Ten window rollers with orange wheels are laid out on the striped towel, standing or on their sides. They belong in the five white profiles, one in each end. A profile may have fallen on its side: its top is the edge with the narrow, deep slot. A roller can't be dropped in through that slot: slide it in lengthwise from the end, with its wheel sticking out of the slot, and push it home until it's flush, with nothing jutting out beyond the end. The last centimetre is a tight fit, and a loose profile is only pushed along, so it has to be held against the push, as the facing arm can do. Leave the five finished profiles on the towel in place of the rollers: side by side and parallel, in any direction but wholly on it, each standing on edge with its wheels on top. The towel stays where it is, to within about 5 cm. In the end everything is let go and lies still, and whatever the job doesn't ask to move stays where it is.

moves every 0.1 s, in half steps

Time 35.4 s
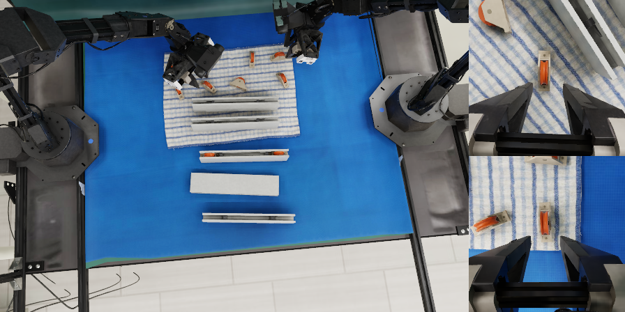C578 R532729372460591494492503600031 L477732352531592476442498419032

R499496502 L500494500
R499496502 L500494500
R499496502 L500494500
R499496502 L500494500
R499496502 L500494500
R499498502 L500494500
L500494500
L500496502
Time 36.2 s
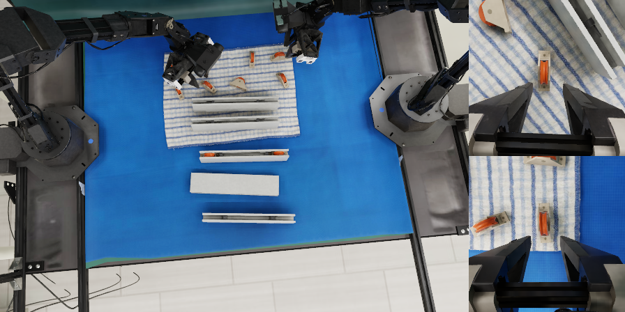C578 R532729372459591494492503600031 L476732352532591475442498419032

hold
L500496500
L500496500
R507510494500498500500 L495508497
R512522489500496498500 L488520493499498502500
R513534487497496497500 L488532495
R511544487497496495500 L491542498
R510548489497496497500 L494546499
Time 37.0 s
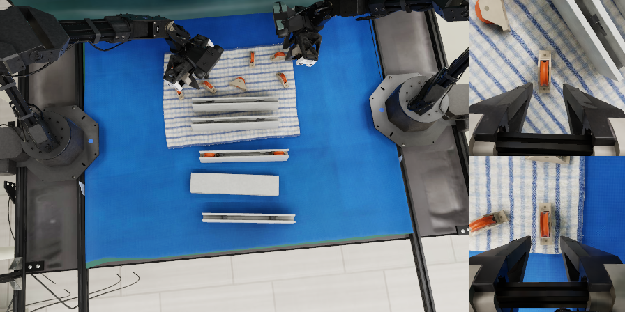C578 R532733372459591493489502599031 L477735352532591475442499419032

R508546492 L493546497
R512538489 L488538493
R516534488495502495500 L485534489497498505500
R507518494497500497500 L495520497499498502500
R497508503500500498500 L505510503500500500500
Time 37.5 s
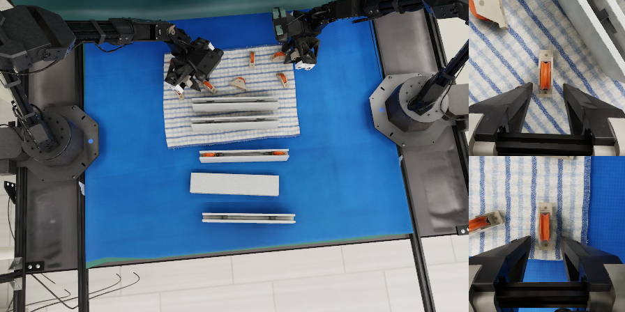C578 R531737372458590493488502599031 L477739353533591475442499418032

R499508502500500498469 L503510503500500502468
R502508500498500499469 L500512502500500502468
R505508495497500497483 L495512497499500502482
R505508495497500497487 L495512495499500504488
R505506495498500499487 L495510495499500502488
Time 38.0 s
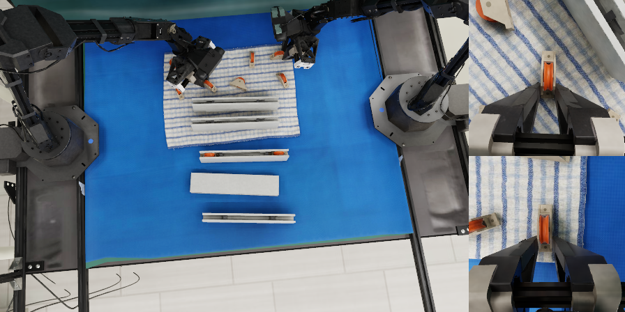C578 R531737373458590494488502599013 L478739354534591476443500418013

R505508495498500499487 L495512495499500502488
R505508495 L495512495
R507508494 L495512495
R505500495 L497500497
R503494495500500500490 L497490497500500500490
R507488486500498498490 L497478497
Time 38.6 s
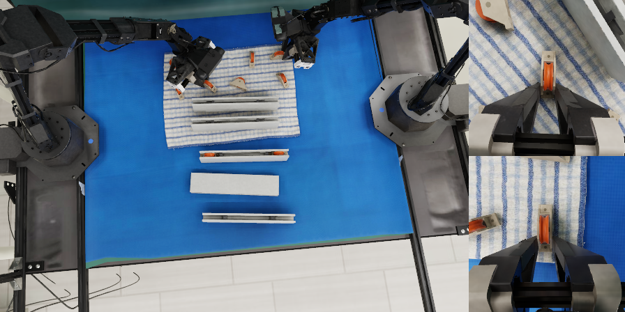C578 R531737373458590494488502599013 L478738354534591476442500418013

R512484474497498497490 L498464499
R516464453 L501436494
R516450439 L503414487502502500490
R516440418500498498490 L495420460502498500490
R519440405 L484440432501492504490
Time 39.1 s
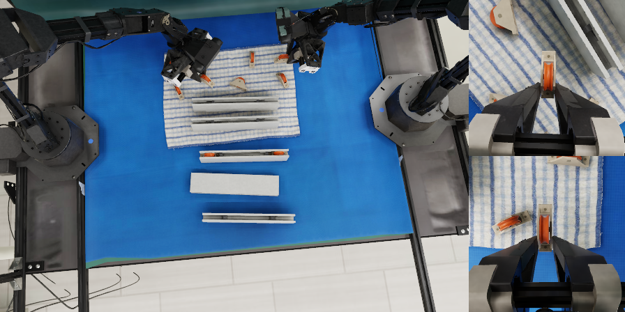C578 R533727364458591493491503600013 L476725351534591477445499416013

R520452393501498498490 L482470389501488504490
R522464384 L481490365501484504490
R525482371501498498490 L480500353503480503490
R527496362501500498490 L479502351502480501490
R526504358 L478504355502480501490
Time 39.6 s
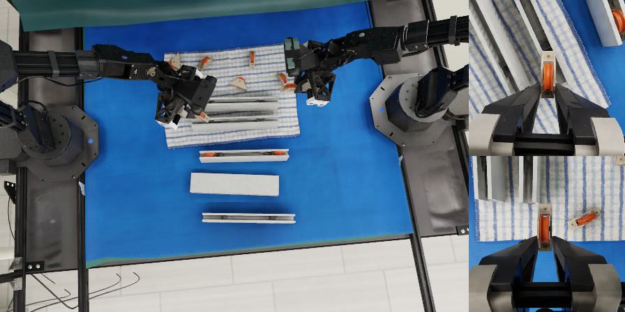C578 R536720337459591494496504600013 L473722322535592483461498408013

R527506360504496499490 L477506358502480501490
R521504362504498499490 L477506358504482501490
R515502361506496499490 L477506359504482499490
R516502361506496499490 L485506358506484499490
R515500361506496501490 L491504356506484499490
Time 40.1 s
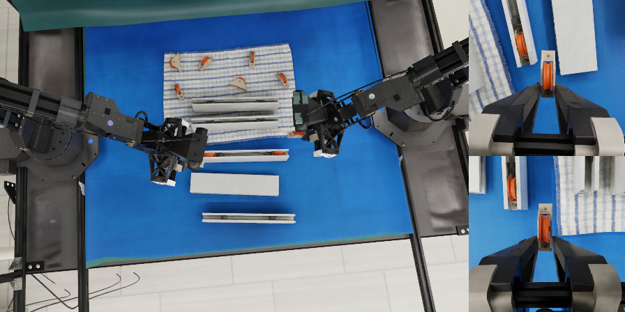C578 R540720306459591495500505600013 L470722291537592491482498402013

R516502361506496501490 L490502354505486497490
R516502361506496501490 L491504356505486497490
R518500360504498501490 L489510375507488496490
R518500360505500503490 L491516393507490496490
R517504373 L493518428505498497490
